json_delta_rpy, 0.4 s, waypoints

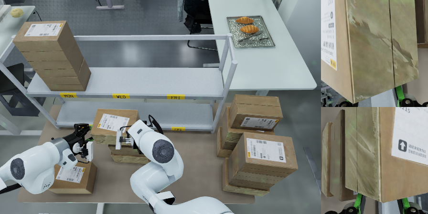R 423 -54 273, 55 39 -74, 82 -5 57, 45. L 438 159 268, 70 -38 -61, -64 4 -76, 46. Camera -7 -210 1118, 56 6 -82, 2 -100 -6

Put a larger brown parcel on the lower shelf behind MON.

{"right": {"position": {"x": 10.2, "y": 55.2, "z": 6.7}, "rotation": {"roll": -0.5, "pitch": -0.5, "yaw": 0.0}, "grip": 0.55}, "left": {"position": {"x": 4.9, "y": 36.0, "z": 7.3}, "rotation": {"roll": 0.0, "pitch": 0.0, "yaw": 0.3}}}
